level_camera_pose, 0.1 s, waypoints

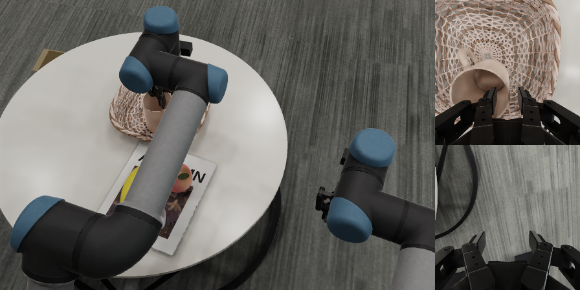R 272 1066 533, 0 100 0, 92 0 -38, 60. L -124 1102 893, 0 100 0, 97 0 -24, 30. Camera 1208, 0 82 57, 100 0 0
R568767383500600500592500462060 L469776473500600500597500476030

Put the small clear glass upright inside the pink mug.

R568767383500600500592499462060 L469769473500600500597500476030
